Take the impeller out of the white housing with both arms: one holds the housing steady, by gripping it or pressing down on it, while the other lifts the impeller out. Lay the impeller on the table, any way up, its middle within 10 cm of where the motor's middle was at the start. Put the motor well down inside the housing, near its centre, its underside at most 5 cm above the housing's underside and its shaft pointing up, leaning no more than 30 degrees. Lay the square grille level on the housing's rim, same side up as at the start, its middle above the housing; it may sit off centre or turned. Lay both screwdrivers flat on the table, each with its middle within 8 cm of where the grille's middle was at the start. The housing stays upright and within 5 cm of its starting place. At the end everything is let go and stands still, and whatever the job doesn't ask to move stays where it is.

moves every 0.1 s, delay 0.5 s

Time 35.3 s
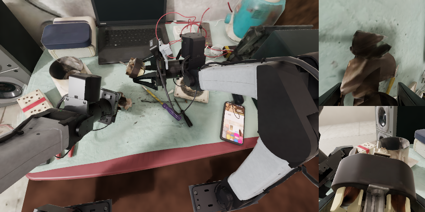C563 R484591328401510498499506600062 L466618314520574565522433570055

R502495498 L499504499
R502495498 L499504499
R501495498 L499504499
R501495498 L499504499
R501495498 L499504499
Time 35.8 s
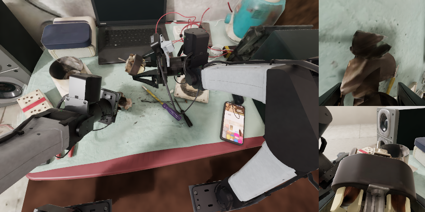C563 R485587327400509497498503600062 L466618314519574565523433570055

R502495498 L499504499
R501495498 L499502499
R501495498 L499500499
R502495499 L499498499499500500524
R502495499 L499495500499500500524
R501495499 L495491488500500500520
R501495499 L493482480
R502495499 L490476471504500499500
R501495499 L488473468505501499500
R501495499 L489463479506506496495
R501495499 L488454490507511494495
R501495499 L493439506508519491491
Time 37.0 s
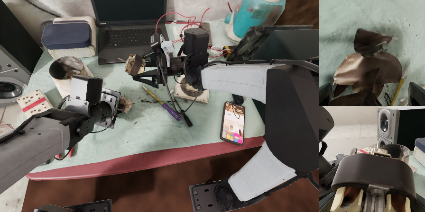C563 R485587327400509497497503600062 L465620309518578560523437574078

R501495499 L500422521512526489494
R501496499 L507432524515523490491
R501497499 L509436522514525490493
L508436517510526489500
L508429530513528488500
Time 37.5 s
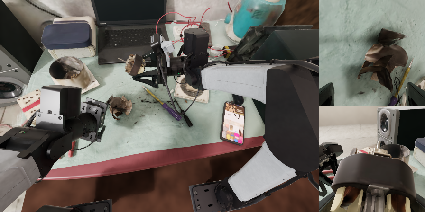C563 R485587327400509497497503600062 L457609299524579556525439575069

L513428538517530487500
L519442538516529487495
L521451538515527487495
L518459531514522489500
L521461530515521489500
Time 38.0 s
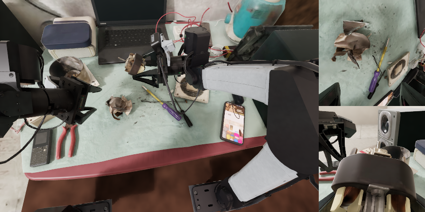C563 R485586326400508497497502600062 L456590307545574551533434567061

L523464528514521489500
L520467524513518490500
L524476515512514492500
L525481507511509494500
L524482504509506495500
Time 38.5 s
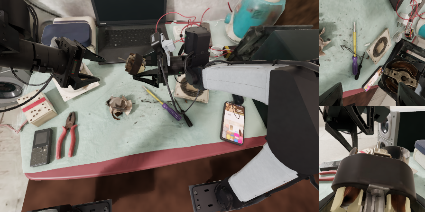C563 R485586326400508497497502600062 L462580322566564539541425552057

L517484500506503495500
L513489498503502495500
L511492496502501495500
L512491495502501495500
L512491494502501495500
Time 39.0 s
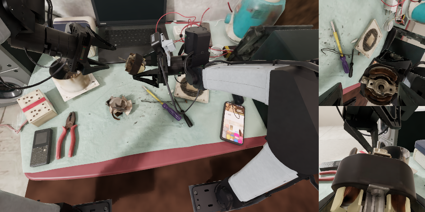C563 R485586326400508497497502600062 L469577329574558534545420540057

L511488494503501496500
L511487494504501496500
L510485494504501497500
L507482494504501497500
L504479495505501497500
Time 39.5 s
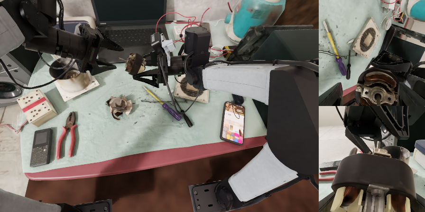C563 R485586326400508497497502600062 L473580330575557533543419540057

L503479495506501497500
L503479495506501497500
L503479495506501497500
L503478495506501497500
L503478495506501497500
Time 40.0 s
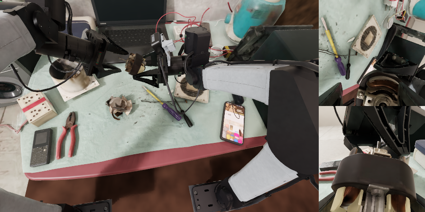C563 R485586326400508497497502600062 L475583330576557532543420542057

L503478494506501497500
L503478494506501497500
L503478494506502497500
L503477495506502497500
L503477495506502497500
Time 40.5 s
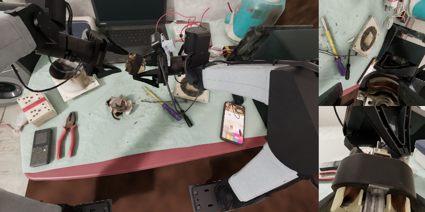C563 R485586326400508497497502600062 L475583330576557532543420542057

L503477495506502498500
L503477495506502498500
L503477495507502497500
L503477496507502497500
L503477496507502497500
L503477496507502497500
L503477496507502497500
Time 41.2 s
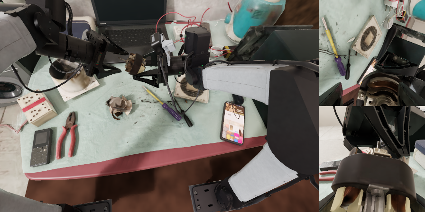C563 R485586326400508497497502600062 L475583330576557532542420543057

L503477496507502497500
L503477496507502497500
L503479496506502497500
L502484497504501498500
L501492499
L501496500
L501497500
L501496500
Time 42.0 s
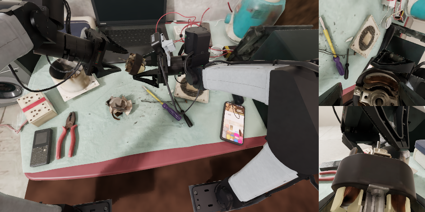C563 R485586326400508497497502600062 L476579329577555534542418539057

L500496498501501499472
L499496495501501499472
L499496495501501499488
L499497496
L499499497500500499470
L499501497500500499470
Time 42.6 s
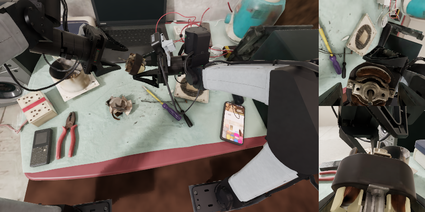C563 R485586326400508497497502600062 L476578329577554534542417538042

L499500498500500499492
L499499498
L499499498
L499499498
L499499498
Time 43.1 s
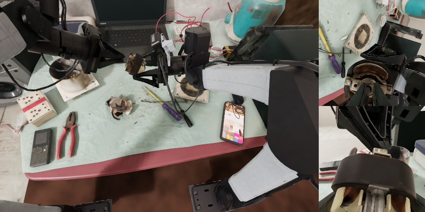C563 R485586327400508497497501600062 L476577328577554534542417537004

L499499498
L500499498
L501499498
L501499498
L501499498
L501499498
L501499498
L501499498
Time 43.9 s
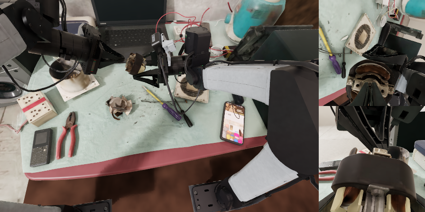C563 R485586326400508497497501600062 L476577328577554535542417537004

L501499498
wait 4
R500501501499500500527
R500501501499500500527
R500501501499500500522
R500504503 L501492504
R500506504 L501491505
R500507505 L501491505
R500507505 L501491505
R500507505 L501492505
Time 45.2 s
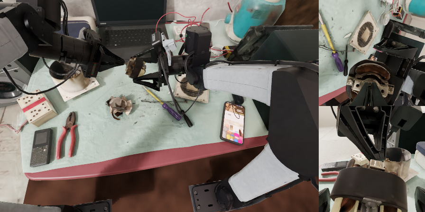C563 R485584325400507495495501600088 L476580326577555533542418539004

R515506506 L492484506
R529504507 L483477506
R542502509502503500500 L473474510503500501497
R545498510507502501500 L467478515505500504497
R542500510510501496500 L464492518505501512497
R540503510517501491500 L463501518505501519497
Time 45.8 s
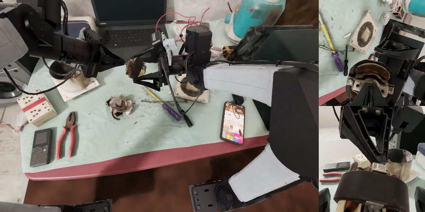C563 R486585325400507494495504600088 L476579326577555532542418539004

R539510515528500488500 L460507520506501525497
R541526518526501484500 L456511520506500528497
R543535518521501481500 L452513520506499529497
R543536514514500480500 L450515518504498530497
R544536512509500479500 L449515517503498530497
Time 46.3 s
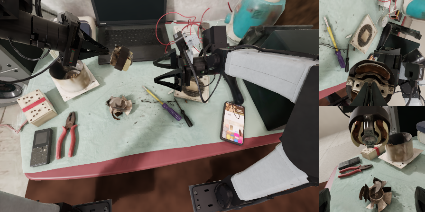C563 R505581324401514497501523597088 L464570328572562533550422538004

R545537511506501479500 L449515517503498531497
R545537509502501479500 L448514517503498531497
R546536507499502479500 L446514515502497532497
R546535507498502479500 L445514515501497532497
R547535506496502479500 L443513515501496533497
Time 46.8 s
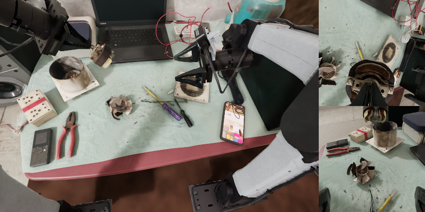C563 R520584327405530505507506600088 L451571333552577537570437533004

R548535506495502479500 L442513515501496533497
R548536506494502479500 L440512515502496534497
R548538506493502479500 L443518513502495533497
R547539506493502480500 L446528508500495531497
R542539507493502481494 L459540497495494525497
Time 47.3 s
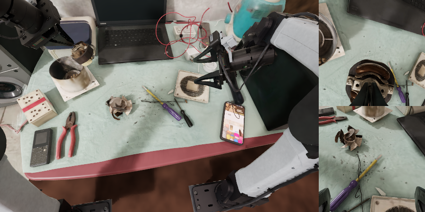C563 R537589330415551513514499599088 L437574338526587542587460529004

R537538507493502484494 L469534489496494519497
R531535507493501486500 L475519489499495516497
R524531505493501490500 L480503490501495514497
R521530506493501491492 L482496493502495512497
R520529506493502492492 L483496495502495511497
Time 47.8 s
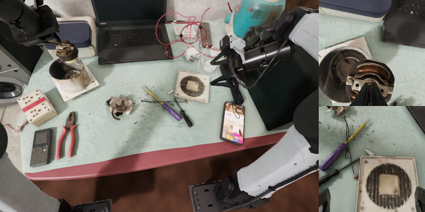C563 R554596333431571517520497598084 L423588345499589545595487528004

R519528506493502492500 L485499495501495510497
R518527505493502493500 L485500494501495510497
R516526505494502494500 L485499494501495510497
R516526505494501494500 L485497494501495510497
R516526504493501495500 L485495495501495510497
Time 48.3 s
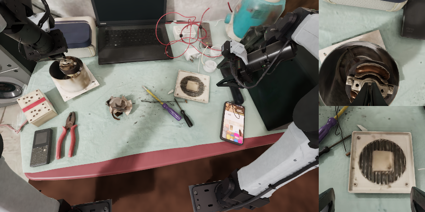C563 R560601335440578517522495598075 L422596344496589544595491528004

R515527503493501495500 L485494495502495510497
R513525502493501496500 L485492495502495510497
R511522501494501497500 L485490495501495510497
R510521500494501498500 L485488495501495510497
R509521500494500498500 L485487496501495510497
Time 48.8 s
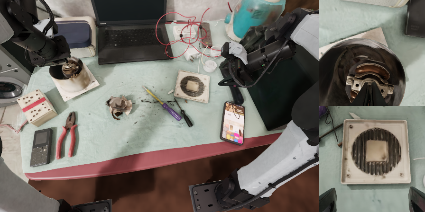C563 R563603337445582518523494597075 L421600344495590544595491529004

R508521500494500498500 L485487496501495509497
R508521500494500498500 L485487496502495509497
R508520500494500499500 L485487496502495509497
R508520500494500499500 L486487496501496509497
R508520500494500499500 L486487496501496509497
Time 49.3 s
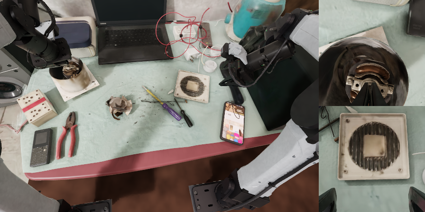C563 R564604337447583518524494597075 L421601343495590544595491529004

R508520500494500499500 L486487496502495509497
R508520500494500499500 L485487496502495510497
R508520500494500499500 L485487496501495509497
R507518500495500499500 L485488496501495509497
R504511499497499499500 L485488497501495509497
R502504500 L486488496501496509497
L486487497502495509497
L485488496501495509497
L485488496501495509497
L485488496501495509497
L486488496501495509497
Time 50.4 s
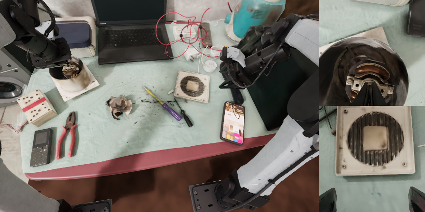C563 R566608338447584514524499597075 L421601343495590544595491529004

L486488497501496509497
L485488496501495509497
L485488496501495509497
L486488497501496509497
L486487497501496509497
L486490497501495509497
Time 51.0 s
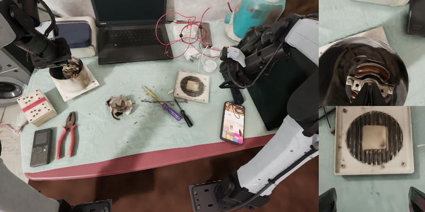C563 R566609338448584514524498597075 L421601343495590544595491529004

L486493497502495510497
L487496497501495509497
L488497496501495509497
L488495496501495509497
L488494496501495509497
L487491496501495509497
L487490496501495509497
